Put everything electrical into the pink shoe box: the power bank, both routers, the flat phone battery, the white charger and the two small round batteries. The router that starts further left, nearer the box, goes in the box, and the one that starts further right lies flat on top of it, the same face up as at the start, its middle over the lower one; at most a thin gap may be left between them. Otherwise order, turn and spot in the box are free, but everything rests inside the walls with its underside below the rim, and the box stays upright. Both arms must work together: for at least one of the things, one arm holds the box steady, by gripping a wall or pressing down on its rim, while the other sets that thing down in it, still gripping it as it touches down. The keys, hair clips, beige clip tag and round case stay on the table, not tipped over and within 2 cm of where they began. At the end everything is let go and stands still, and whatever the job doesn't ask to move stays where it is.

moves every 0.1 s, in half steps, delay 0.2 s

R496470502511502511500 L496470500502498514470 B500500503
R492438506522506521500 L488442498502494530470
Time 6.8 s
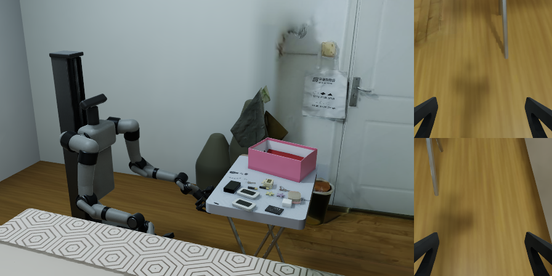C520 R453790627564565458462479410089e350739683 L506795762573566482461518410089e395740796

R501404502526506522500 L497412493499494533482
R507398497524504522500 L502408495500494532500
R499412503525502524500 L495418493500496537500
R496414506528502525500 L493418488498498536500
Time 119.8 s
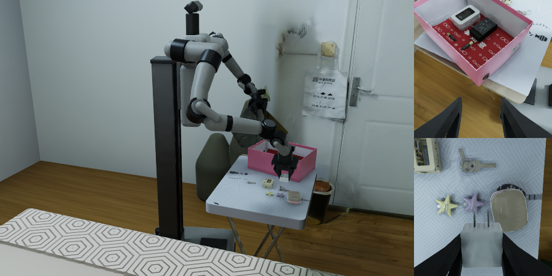C520 R577686636509597524593500462036e486609624 L570660772513562423401501484039e506565820

R505470576500502498490
R506480548
R507482541498502498490
R504482552498504498490
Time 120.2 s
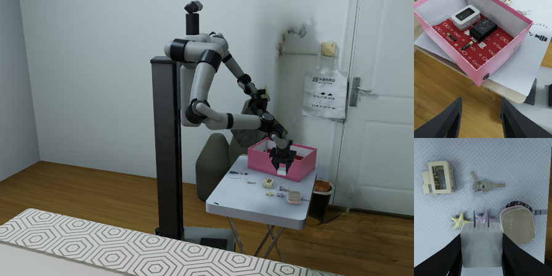C520 R577682646509597523591501460036e486610625 L570660772513562423401501484039e506565820

R505474576500502498490
R512476549
R513480545500502496490
R512482553498506496490
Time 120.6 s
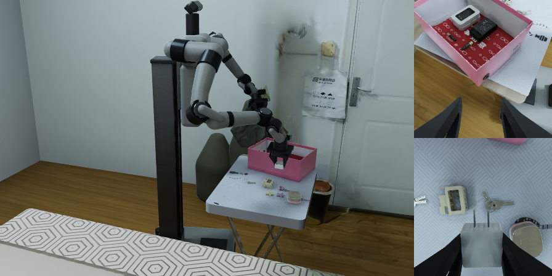C520 R576680657508597523590502457036e488612628 L570660772513562423401501484039e506565820

R507482576
R510482553
R515484542500504496490
R514488553498506496490
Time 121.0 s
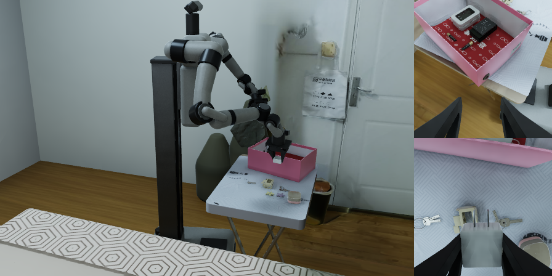C520 R576679668509597522589502454036e491614632 L570660772513562423401501484039e506565820

R512490579500504496490
R510492551
R515490540498504496490
R514492553498506496490
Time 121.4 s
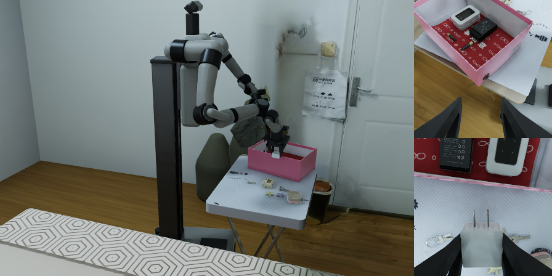C520 R576678681509597523588503452036e495616637 L570660772513562423401501484039e506565820

R511492577
R512490551
R515490542497504494490
R514492553495506495490
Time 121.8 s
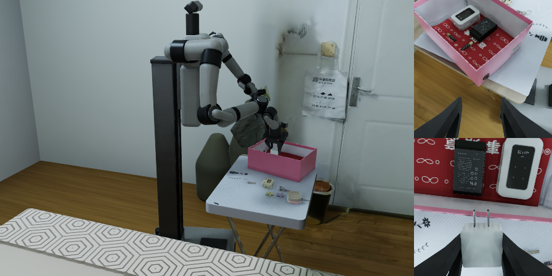C520 R577678691510597522586503449036e499618644 L570660772513562423401501484039e506565820

R510494579500504498490
R513490553e513512543
R517490544499504494490e511512543
R511494557500506496490
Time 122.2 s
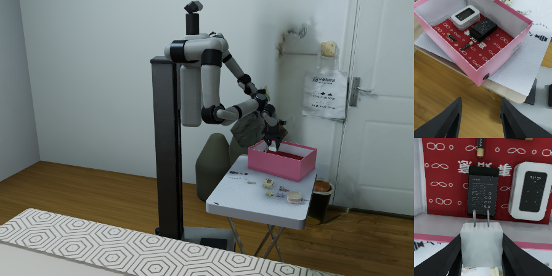C520 R578678702511597521585502447036e503620652 L570660772513562423401501484039e506565820

R503498578
R505492554
R512494547500504496490
R511500555498506496490
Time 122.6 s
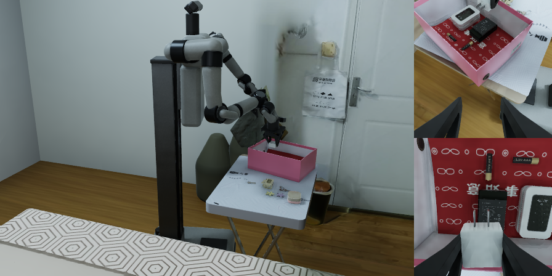C520 R577678714511597522584503446036e505621661 L570660772513562423401501484039e506565820

R505502578500506498490
R505494556e499506557
R509514539e487512556
R505540542
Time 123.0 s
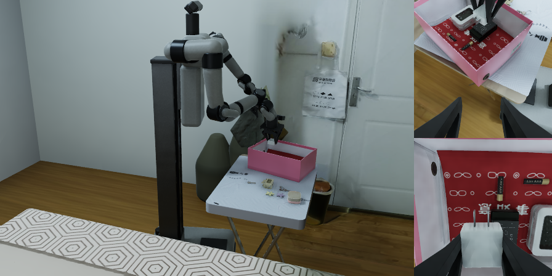C520 R579679724513597520582501442036e506622672 L570660772513562423401501484039e506565820

R498558549
R502556536
R508554515
R506550503
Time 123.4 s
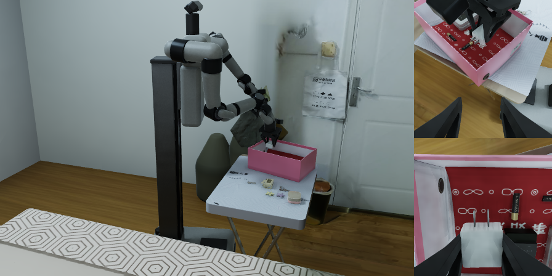C520 R578691731512597520582501442036e504624681 L570660772513562423401501484039e506565820

R503538506
R503528508
R507522505
R506520503
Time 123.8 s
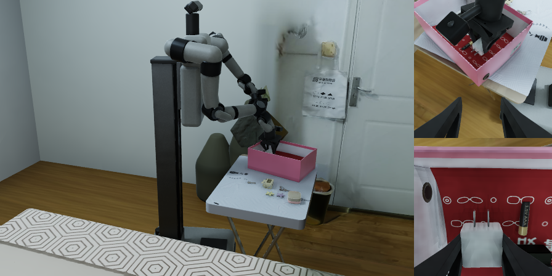C520 R578698731512597519582501442036e502625685 L570660772513562423401501484039e506565820

R504516503
R504512503
R506510503
R506512501
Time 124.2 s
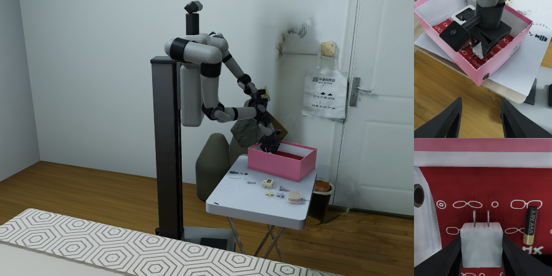C520 R578703731512597519582501442036e502625687 L570660772513562423401501484039e506565820

R504506502
R504504503
R506504503
R506502503500500498515
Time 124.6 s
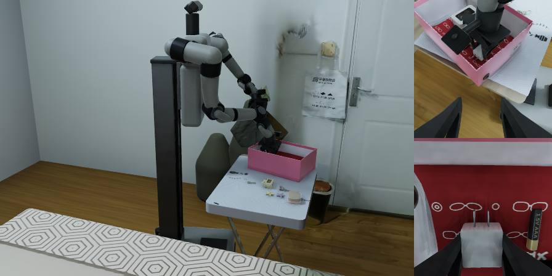C520 R578705731512597519582501442036e503625688 L570660772513562423401501484039e506565820

R504500502500500498515
R502500500500500498512
R504498500
R504498500
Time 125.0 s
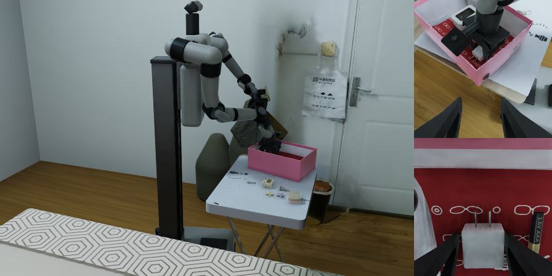C520 R578705731512597519581501442048e503624688 L570660772513562423401501484039e506565820

hold
hold
hold
hold
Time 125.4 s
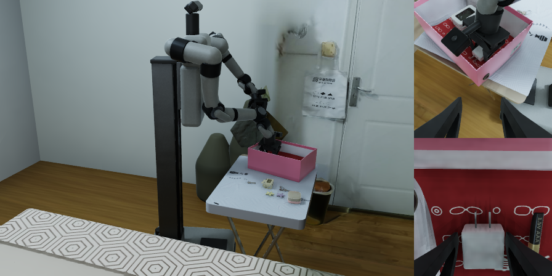C520 R579705731513597519582500442048e503625688 L570660772513562423401501484039e506565820

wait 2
R502484500
R502470500
R500442502
R498426498
R502402486498500500536
R503392475498500500536
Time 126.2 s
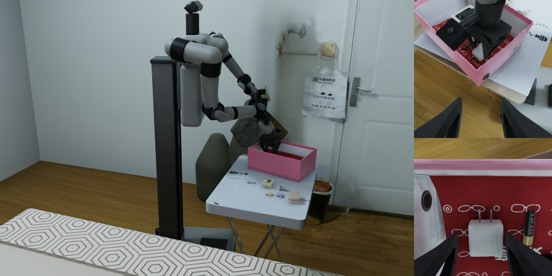C520 R578693733513597521581502442055e503624683 L570660772513562423401501484039e506565820

R501406441500500496523
R496422414499500494505
R486460403498502498500
R482484414498500500500e470504433
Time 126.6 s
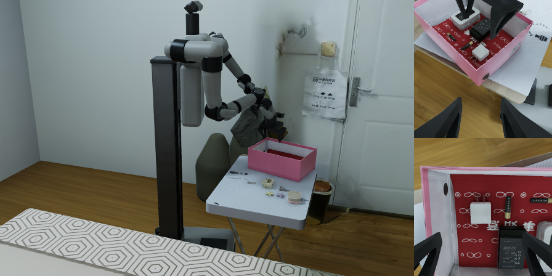C520 R579674722516596523581500442083e504623671 L570660772513562423401501483039e506565820

R483490422502500500500e459508446
R488494449
R486496453
R483492446504500502500
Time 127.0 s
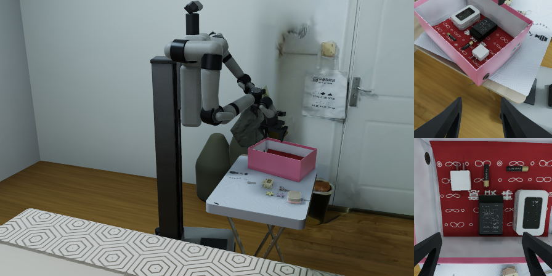C520 R578672708518596522581498441083e500624659 L570660772513562423401501483039e505565820

R487484427
R486496449
R481498458502498502500e467500474
R484492448506498499500e456502469
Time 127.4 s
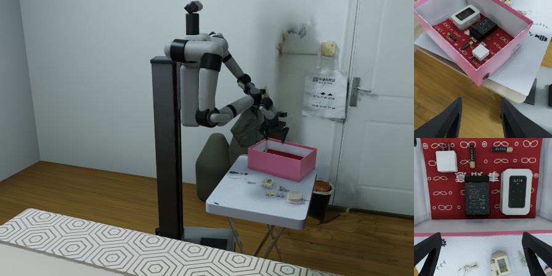C520 R576670697519596522580498440083e494623651 L570660772513562423401501483039e505565820

R485490425504502500500
R482500454
R481500460504498502500
R484498448
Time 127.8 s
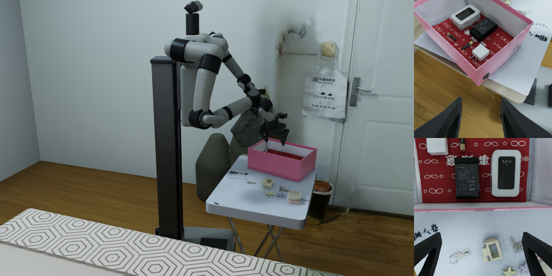C520 R574668685520595524580498440083e487623645 L570660772513562423401501483039e505565820

R485498425504500500500
R483504458
R479506462e474488471
R483502456504498502500e472484469
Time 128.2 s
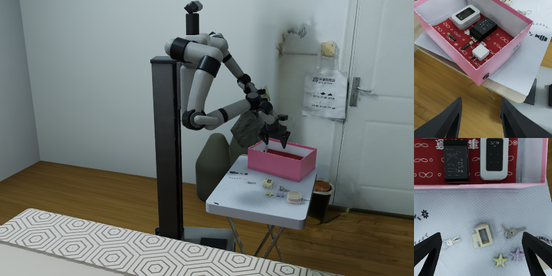C520 R572667674521594528580500440083e480622640 L570660772513562423401501483039e505565820

R490498433500502498500
R491500455502500498500
R485506476
R487506477e486490484
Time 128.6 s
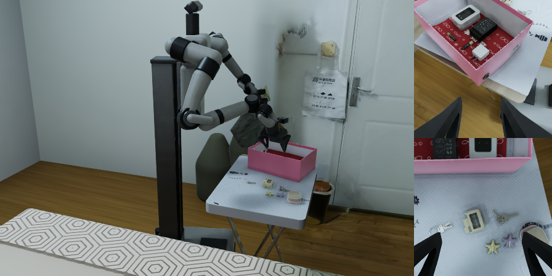C520 R571667664523593529580499440083e475621637 L570660772513562423401501483039e505565820

R493500477e491486479
R494498481
R496498484
R495502489
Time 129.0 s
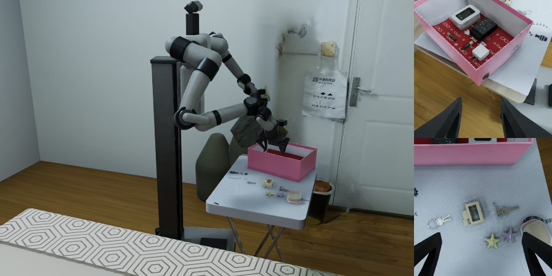C520 R570667659522593529580499440083e473620635 L570660772513562423401501483039e505565820

R495502489
R494500487
R493502491e496488486
R494504499e499490488
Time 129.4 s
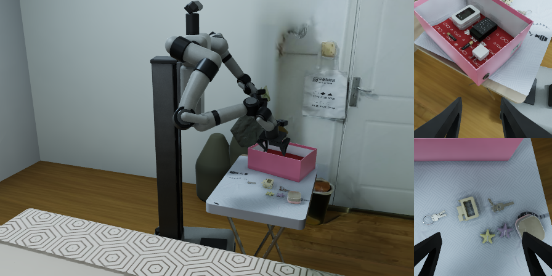C520 R570666656523593529580499440083e472619634 L570660772513562423401501483039e505565820

hold
hold
hold
hold
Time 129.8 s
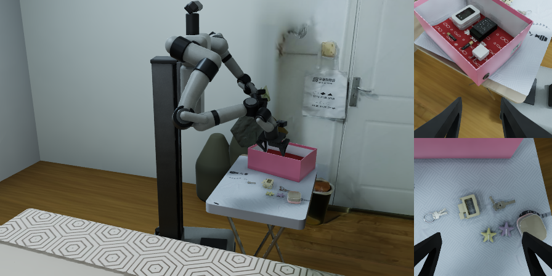C520 R569667656522593530581500441083e472619633 L570660772513562423401501483039e505565820

hold
hold
hold
hold
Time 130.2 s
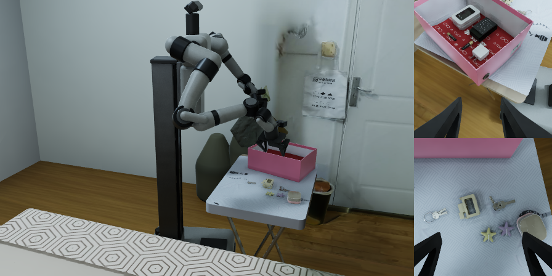C520 R569667656522593530581500441083e472618633 L570660772513562423401501483039e505565820

hold
hold
hold
hold
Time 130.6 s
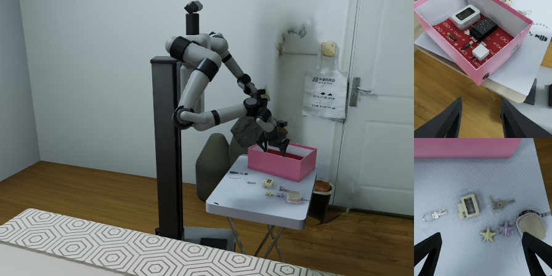C520 R569667656522593530581500441083e472618633 L570660772513562423401501483039e505565820

hold
hold
hold
hold
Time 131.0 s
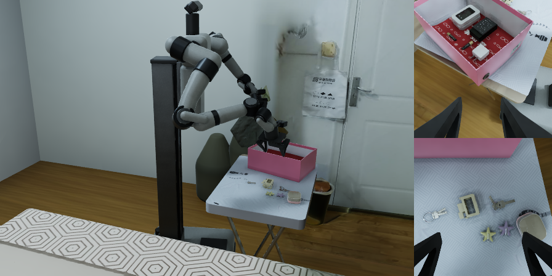C520 R569667656522593530581500441083e472618633 L570660772513562423401501483039e505565820

done
